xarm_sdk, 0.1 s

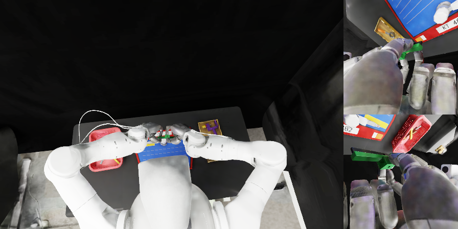R 424 -4 246, 0 54 -84, -99 10 7, 15, tips -46 -83 193, -43 -106 194, -26 -77 96, -8 -80 90, 10 -87 79. L 426 32 236, -18 -29 -94, 98 -6 -17, 9, tips -43 86 189, -42 102 189, -25 79 99, -6 81 93, 14 87 83. Camera 62 -8 1295, 43 -3 -90, -9 -100 -1
right.set_servo_cartesian([423.6, -4.3, 246.1, 175.2, 32.1, -98.5])
right.set_gripper_position(135)
right.move_thumb(-46.1, -82.5, 193.3)
right.move_index(-43.3, -105.9, 193.9)
right.move_middle(-26.5, -77.1, 95.6)
right.move_ring(-8.4, -80.3, 90.4)
right.move_little(9.8, -86.6, 79.1)
left.set_servo_cartesian([425.8, 31.8, 236.2, -169.9, 17.5, 89.4])
left.set_gripper_position(75)
left.move_thumb(-42.8, 86.3, 188.9)
left.move_index(-41.7, 102.2, 189.3)
left.move_middle(-24.7, 79.3, 98.7)
left.move_ring(-5.5, 81.0, 93.1)
left.move_little(13.8, 86.8, 83.5)

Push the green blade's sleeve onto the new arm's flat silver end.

right.set_servo_cartesian([422.8, -4.6, 246.0, 175.3, 31.7, -98.5])
right.set_gripper_position(350)
right.move_thumb(-47.0, -80.9, 194.1)
right.move_index(-43.8, -107.1, 194.4)
left.set_servo_cartesian([425.7, 31.9, 236.1, -169.9, 17.4, 89.4])
left.set_gripper_position(0)
